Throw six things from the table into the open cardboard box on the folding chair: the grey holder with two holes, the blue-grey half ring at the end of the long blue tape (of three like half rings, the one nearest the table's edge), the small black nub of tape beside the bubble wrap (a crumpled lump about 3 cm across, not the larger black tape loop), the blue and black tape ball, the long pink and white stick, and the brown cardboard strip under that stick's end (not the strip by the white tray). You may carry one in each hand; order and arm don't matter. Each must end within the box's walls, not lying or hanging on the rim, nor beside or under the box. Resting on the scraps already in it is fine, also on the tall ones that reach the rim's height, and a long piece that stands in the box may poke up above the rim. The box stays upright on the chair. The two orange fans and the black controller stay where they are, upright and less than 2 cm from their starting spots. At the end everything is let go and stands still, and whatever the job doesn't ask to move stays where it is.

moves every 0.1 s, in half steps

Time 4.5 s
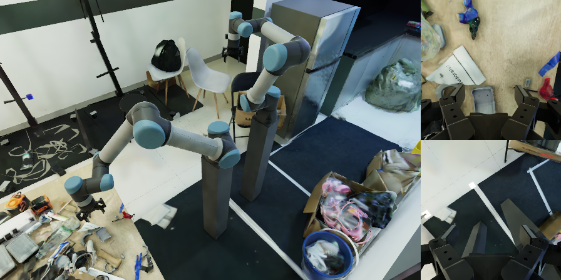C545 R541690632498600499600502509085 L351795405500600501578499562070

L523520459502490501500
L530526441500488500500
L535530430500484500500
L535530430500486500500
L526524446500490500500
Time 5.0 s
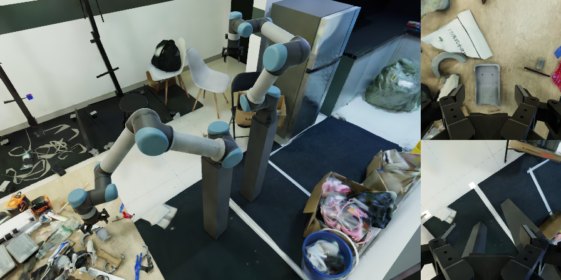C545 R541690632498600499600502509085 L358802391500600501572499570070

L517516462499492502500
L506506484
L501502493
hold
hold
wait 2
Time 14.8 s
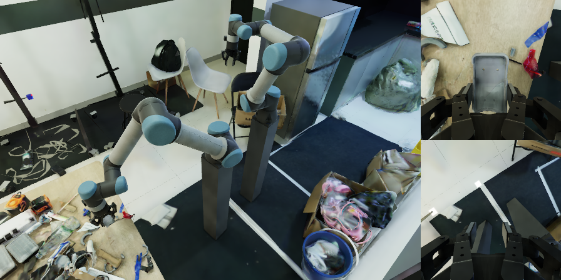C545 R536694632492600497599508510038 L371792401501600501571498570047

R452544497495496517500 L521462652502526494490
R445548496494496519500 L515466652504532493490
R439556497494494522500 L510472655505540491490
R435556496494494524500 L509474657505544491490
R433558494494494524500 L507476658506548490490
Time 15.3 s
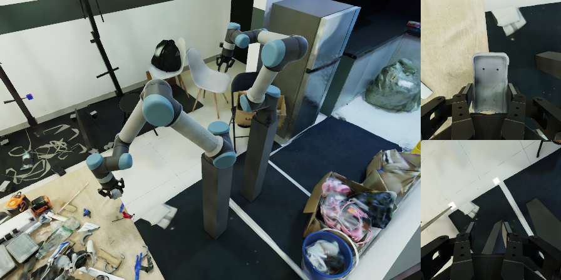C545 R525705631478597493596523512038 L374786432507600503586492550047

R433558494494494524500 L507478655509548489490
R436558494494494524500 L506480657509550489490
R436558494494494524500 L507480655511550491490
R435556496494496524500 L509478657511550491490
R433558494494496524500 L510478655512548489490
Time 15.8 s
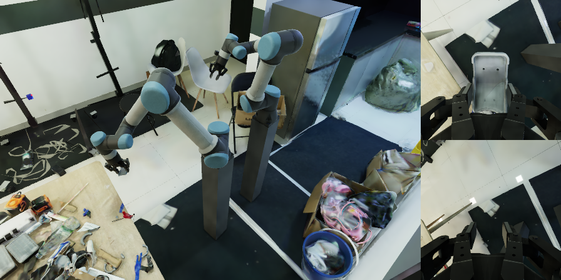C545 R509719630458590487589544515038 L375780472517598506598482509047

R433558494494496524500 L514480656514548491490
R434558493494494524500 L517482656514548491490
R436558494494494524500 L528486655515546492490
R436558494496494526500 L538490653515544492490
R436558494496496526500 L552494650514540493490
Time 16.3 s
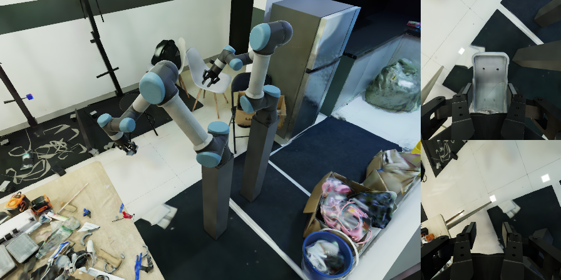C545 R494733629441579482577561516038 L381776507527596509593477471047

R434556493496496526500 L559498648514538493490
R434556493494496524500 L566502643514536493490
R434558493494496524500 L569502643515536495490
R437558493496496523500 L571502640515536495490
R436558491497496524500 L573502641515536495490
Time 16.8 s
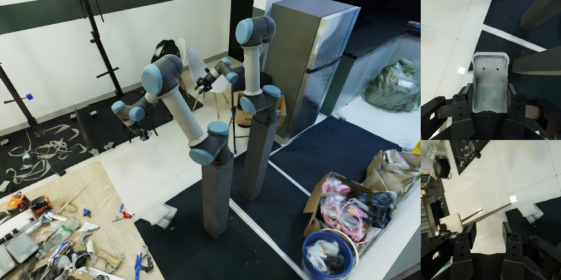C545 R479746628428565477563576516038 L396776540534594511579479443047

R436556491496496523500 L573504641515536495490
R433556492496498523500 L574508640515536495490
R434552490497498519500 L574508637515534495490
R431552487498498517500 L573508638517534493490
R432548486498498511500 L574508640517534493490
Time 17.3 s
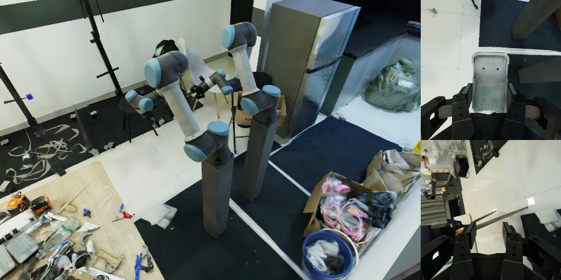C545 R464758626419553475550585515038 L412776573540591513559485421047

R434546484498500509500 L573510641518534495490
R444536485 L573510638517534496490
R449532485500500503500 L571510640517534496490
R460526488 L566510625517530496490
R465522491 L558510610515526495490
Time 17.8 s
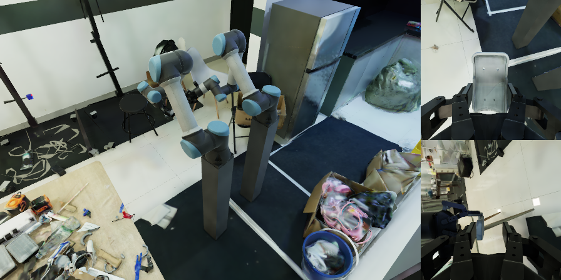C545 R452766622417550474548587515038 L428777604546587515536496407047

R476514494 L542510574511518496490
R481510494 L530510553507512498490
R491506498 L516510522
R496504499 L508510509
L501508498
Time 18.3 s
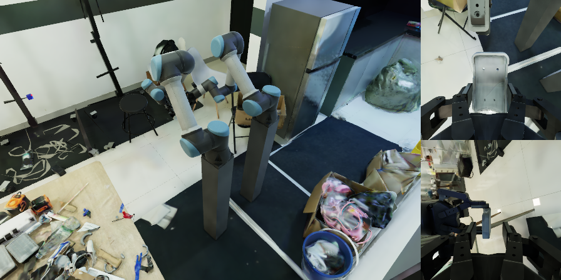C545 R450767622417550474548587515038 L432777613548586516530501405047

L501508498
L501506498
hold
hold
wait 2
R484506500
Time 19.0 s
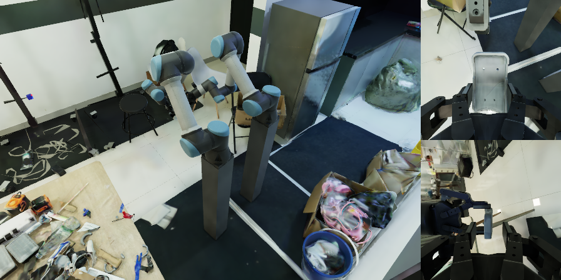C545 R450768622417550474548587515038 L432778612548586515530500405047

R470514500500498503500
R456522496
R453528490
R461524487
R470518489
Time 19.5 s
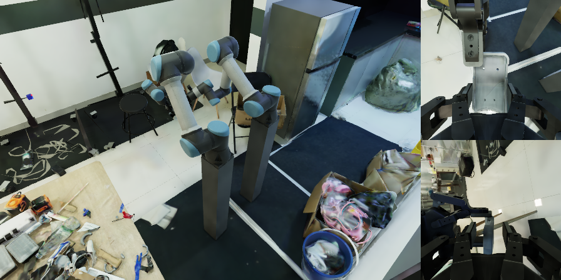C545 R440773620417549474546587515038 L432778612548586515530500405047

R486508495
R494504498
R500500500500500500462
R500500500500500500462
R500500500500500500464
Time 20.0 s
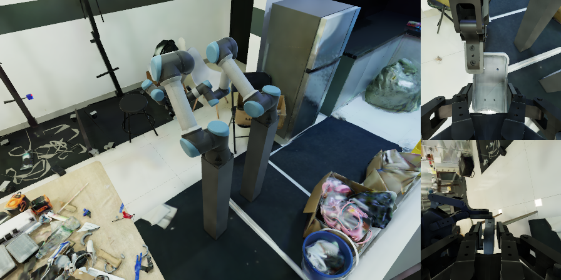C545 R439773620417549474546587515022 L432778612548586515530500405047

R501500498500500500478
R501500498500500500487
R500500500500500500487
R500500500500500500487
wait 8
L500500500500500500520
L500500500500500500520
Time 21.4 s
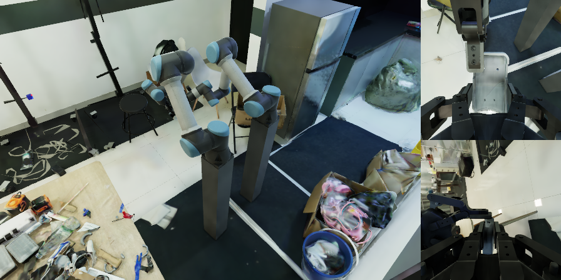C545 R439773620417549474547587515012 L432778612548586515530500405049

L500500500500500500520
L500498500500500500514
L490486496
L481474491
L458456466497498500500
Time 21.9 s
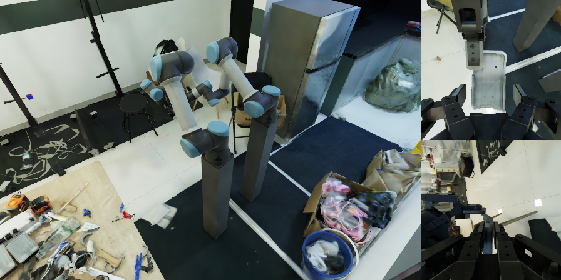C545 R439773620417549474546587515012 L431776611549586515530499405066

L442444441496494502500
R510496504 L435458395493488505500
R519492509 L440478365492484506500
R541482520500502497490 L443496343489482506500
R556476530 L443496346490480505500
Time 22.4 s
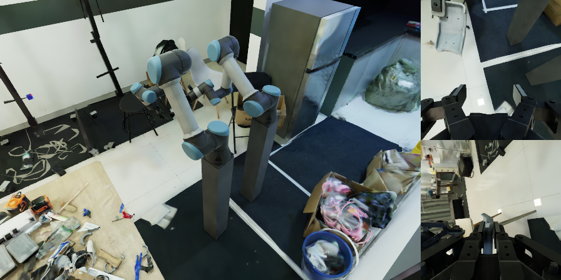C545 R444772622417550474547587515012 L418771584545588513540493408066

R581474550501502493490 L446498346490480505500
R593476563501502490490 L448498345492480506500
R601486579503504484490 L446498343491480508489
R599498584503506484490 L446500343491480508489
R597510593503506481490 L446500343489480506489
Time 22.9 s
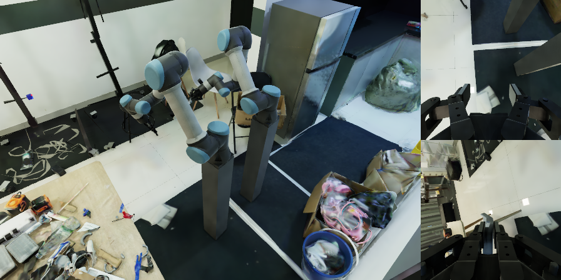C545 R465769637422558477557581514012 L407773548540591512554487417056

R595514595502506480490 L448500345490480505500
R594514596503506479490 L448500345492480506500
R595516595504508480490 L447500342492480506500
R595516595504508480490 L447500342491480508500
R595516595504508480490 L447500342491480508500
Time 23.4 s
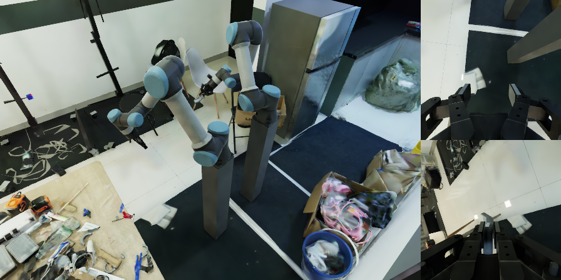C545 R487774658432571482570571512012 L396774512535593510567483428055

R594516596504506480490 L447500342491480508500
R596516597504508480490 L447502342492480506500
R596516597504508480490 L447504342492480506500
R596516597504508480490 L447506342492478506500
R596516597506508481490 L452506340492478506500
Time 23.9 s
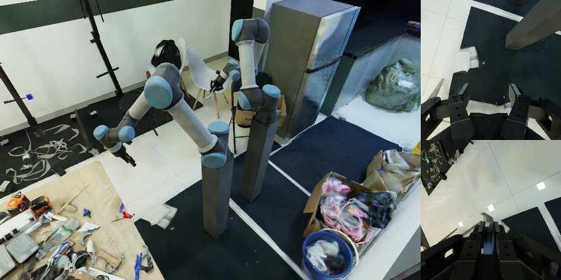C545 R509778679443581488581558509012 L384775476529595509579482441055

R596516597506508481490 L454506340492478506500
R597516596504508480490 L483508338491476508500
R595518595504508480490 L509512338491474508500
R597518596504510480490 L539514340491472508500
R597520596506510481490 L550514344491470508500
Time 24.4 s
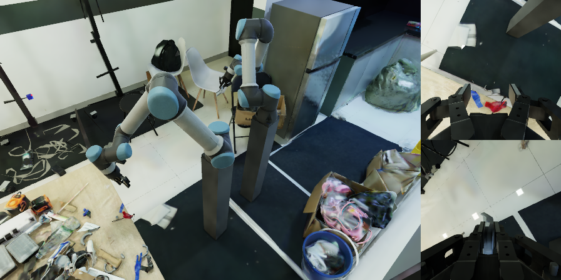C545 R530782701455589495589545505012 L385778440522597507590483459055

R598520594504510480490 L561516346489470509500
R597520593506508481490 L561514346489470509500
R597520593506508481490 L561514346491470511500
R597520593506510481490 L559514345492468509500
R598522592506510481490 L561516346494470510500
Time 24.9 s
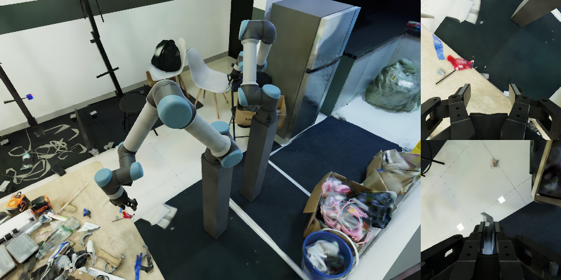C545 R552786722469595502595531500012 L399782405514599505598487483055

R598524592506510481490 L561518346494470510500
R598528592505508483490 L561518346494470510500
R598530592505510483490 L559516345494468510500
R598532589505510483490 L559516345494470510500
R599532587507510483490 L559516345494470510500
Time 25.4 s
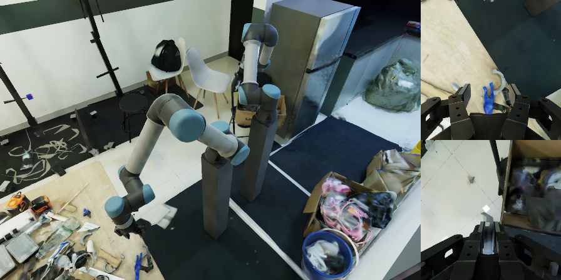C545 R574793743483598508598517494012 L413787370505600502600495508055

R599534587507508483490 L552522344495472509500
R599534587507508483490 L547526344496476507500
R598534586506508484490 L525542344499486504500
R595534583508510485490 L511554345500494503500
R583530573506508487490 L498564363
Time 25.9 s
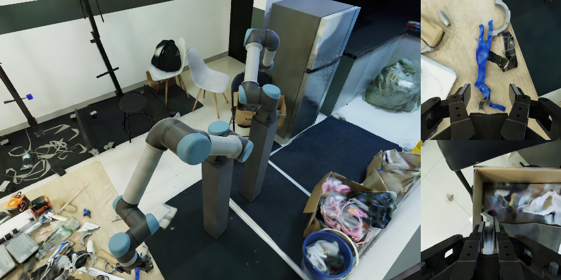C545 R593800761495599514599507488012 L420794338501600501598499520055

R569526561505506488490 L500564382
R549516541504504493490 L499550422
R534512528502504494490 L501538448
R518506513 L501518477
R510502506 L503508487
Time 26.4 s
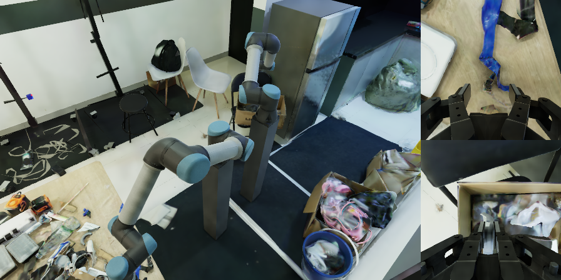C545 R604803770502598518599501485012 L419805321501600501598499521055

R504500501 L504498495
R504500501 L503498497
L503498497
L501498496
hold
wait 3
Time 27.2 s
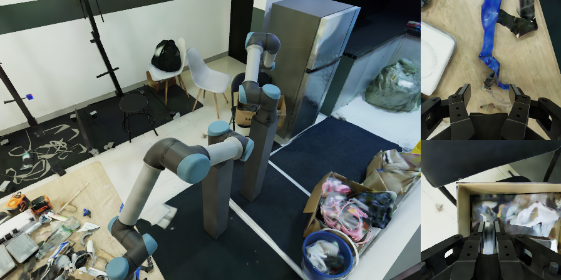C545 R604803770502598517599501485012 L420805320500600501598499521055

R503512500 L500500500500508500481
R506524500 L500500500500516500481
R506554502 L498500499500538500482
R505574507 L497498497500552500500
R502606513500502500490 L495498496500562500500
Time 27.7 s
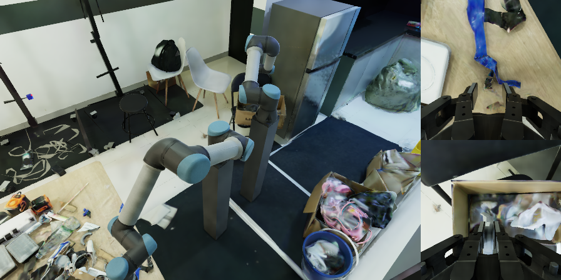C545 R605814770502598517599501484012 L419805320501600501600499496036

R502622515 L494498495500560500500
R502638515 L495500496500548500500
R501640514500502500490 L496500499500534500500
R501640511 L497514500500516500500
R501638508 L497526500500506500500
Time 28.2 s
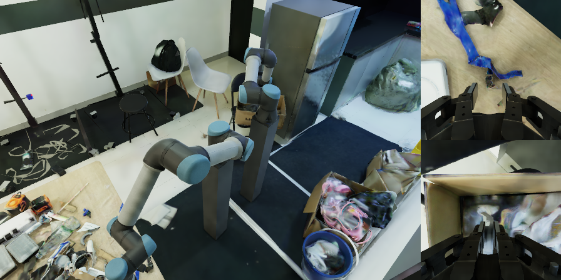C545 R606842773502599517598501483012 L418805319501600501594500467036

R499626504 L497534500
R497614503 L499530502
R497586500 L497518500
R497568500 L497508500
R497544500
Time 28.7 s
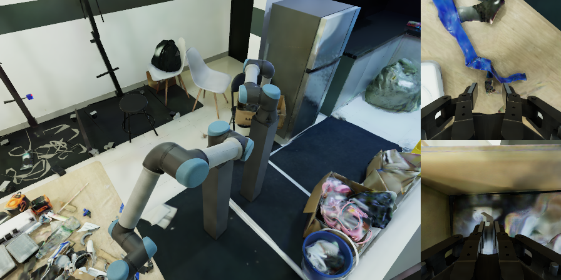C545 R606867774502599517598501483012 L418810319501600501594500467036

R499538502
R497520500502500501522 L499502502500500500464
R497508500502500501522 L499500502500500500464
R497498500500500500522 L499500502500500500465
R499498502500500500513 L499500502500500500481
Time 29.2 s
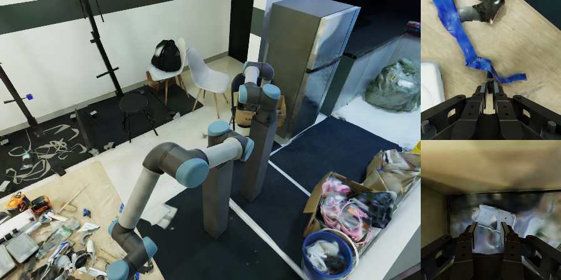C545 R606871774502599517598501483033 L418810319501600501594500467008

L499500502500500500492
L500500500500500500492
L500500500500500500493
hold
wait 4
R499482502 L500484500
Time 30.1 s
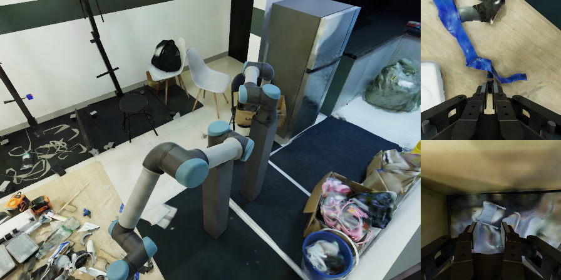C545 R606871774502599517598501483034 L418810319501600501594500467007

R500468503 L500468500
R500430503 L500432500
R502404501 L498408499
R502368501 L497410497
R502352504 L497432497
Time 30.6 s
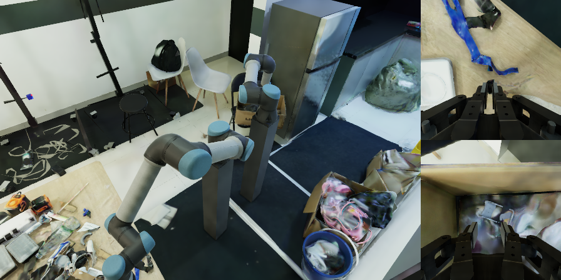C545 R606851774502599517598501483034 L418797320501600501594499467007

R502358504 L498462499
R503374503 L498478499
R502414501 L498490499
R502438501 L497490497
R500474500 L497490497
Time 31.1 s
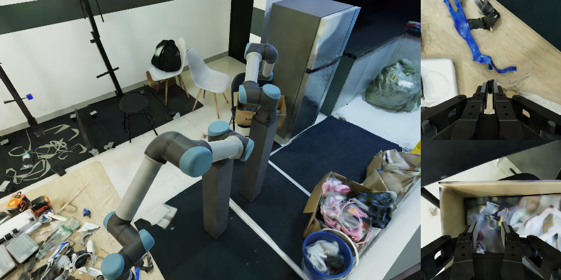C545 R606829774502598517598501483034 L418794320501600501594499467007

R501488498 L498492499
L498494499
hold
hold
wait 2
R495494493500498500510 L500494516
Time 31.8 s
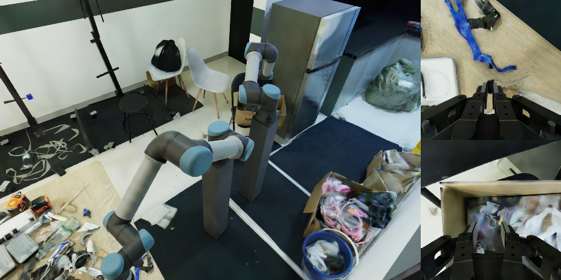C545 R606828774502598517598501483034 L418793319501600501594500467007

R489490488499496502510 L500490530
R474480472497490503509 L499478565
R461474463496484505500 L497470591500502500493
R443462444496476507500 L491462625500504497493
R434454436495472509500 L485462641500506497493
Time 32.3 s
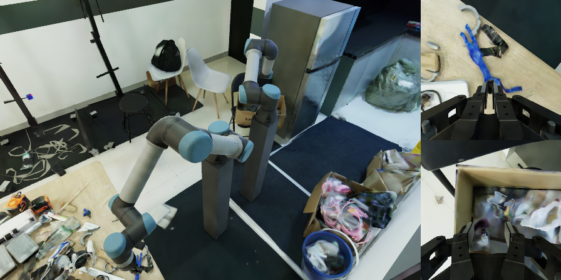C545 R598823765497599514600504494044 L417787339502600501594499466007

R424448425495468512500 L473468652501510496493
R420446424495468512500 L466474651502512494493
R418448420497466513500 L456482650502516491493
R418450420497466513500 L451486649502516491493
R417454419498466514500 L447490648504518490493
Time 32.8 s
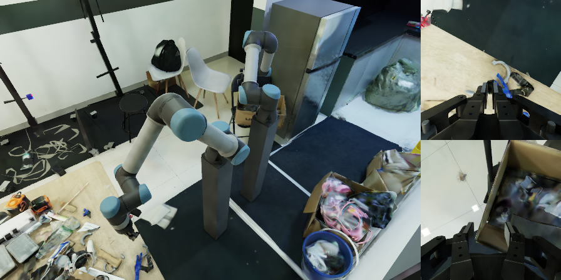C545 R580811747484598508597514520044 L408782374507600503589495455007

R415458418498466514500 L447490648505518491493
R414462416501466514500 L447490648505518491493
R415466415501466514500 L447490648505518491493
R414468413501466517500 L447490648505516491493
R415470415501466517500 L449492649505518491493
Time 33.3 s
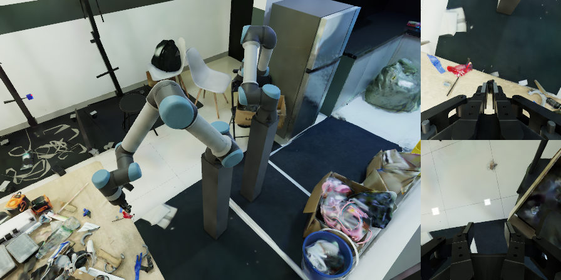C545 R561803727471596501586526544044 L395779408515599505582491443007

R412470415504466517500 L449492649505518491493
R414470416505466518500 L449492649506518490493
R414468413505466518500 L453490650506516490493
R415470415505466518500 L456490650507516492493
R414470413508468518500 L466492654507516492493
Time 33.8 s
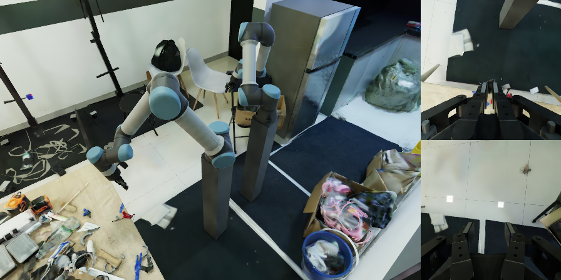C545 R541796707458591495567534566044 L384777443522597507572488432007

R414470416508468521500 L477494656507516492493
R414468413508468521500 L500496657507516492493
R414470413510468519500 L517498656507516492493
R414470413510468519500 L535500654507514492493
R415470415511470521500 L544502653505512494493
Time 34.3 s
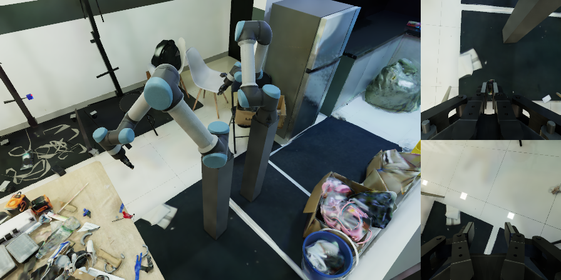C545 R522789687446584489542538582044 L386776479529595509563488423007

R415468415513470522500 L551502651505512494493
R414470413513472522500 L552504650505512494493
R414470413513470522500 L553504648505512494493
R414470413513472522500 L553504648507512495493
R415470412514472523500 L552504650507512495493
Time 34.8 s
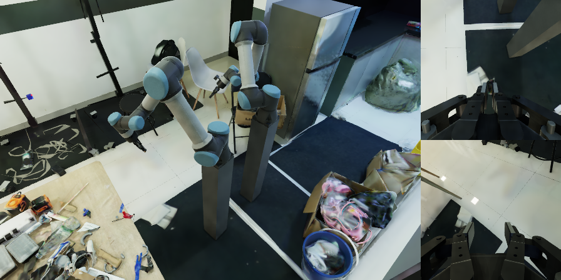C545 R503782666435575483515534593044 L398777514534593510554490417007

R415470412516474525500 L552504650508512494493
R415470412517474523500 L554504651505512494493
R415470412517474523500 L555506650505512494493
R415472412517476523500 L555508650505512494493
R416474410517476526500 L553508648508512494493
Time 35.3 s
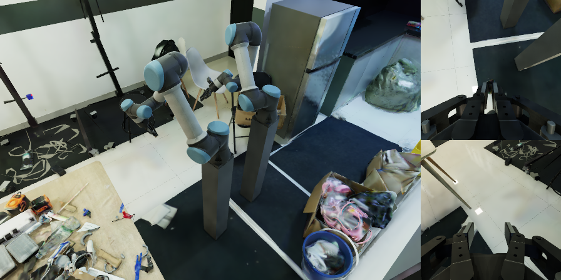C545 R483775647426564479491521597044 L410777549539591512546492411007

R415476409517478526500 L555508650508512494493
R415476409516478525500 L553510648508512494493
R412482412516480522500 L553510648505512494493
R408488417516482522500 L553510648505512494493
R405508430512488516500 L553510648505510494493
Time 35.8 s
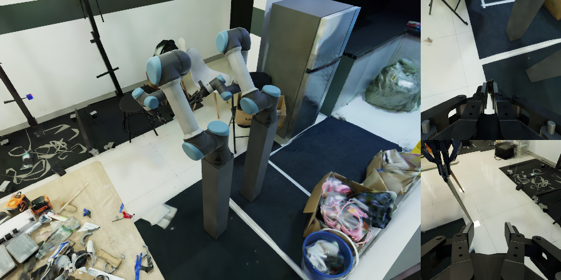C545 R463770627419553474473505596044 L422777584544589514537496407007

R404524440508492512500 L553510648508510494493
R418534457505496507500 L548510633507510495493
R431534466 L543510618505510494493
R455528482 L529510582503506497493
R467522487 L521510555503504497493
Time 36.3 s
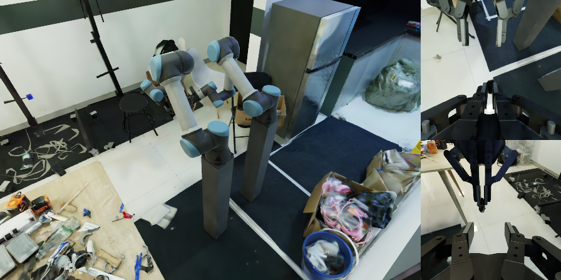C545 R447776619417550474470500595044 L431777611548587515530500405007

R487512494 L510510522
R493508496 L506510508
R498506499 L501510498
R498504499 L501510498
R501504498 L500510497
R500504500 L501510496
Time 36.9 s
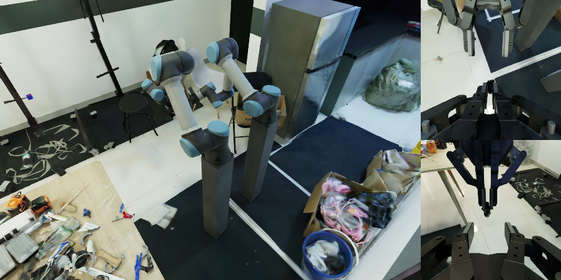C545 R446777618417550474470500595044 L432778613548586515530500404007

L500506497
L500504497
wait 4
R491504492
R482508487
R465516480
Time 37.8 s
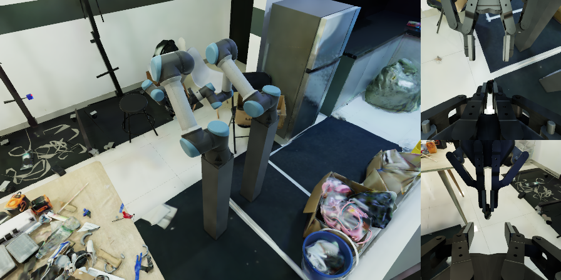C545 R444778617417550474470500595044 L432779613548586515530500404007

R456522477
R456524480
R464520487
R473516492
R478512494
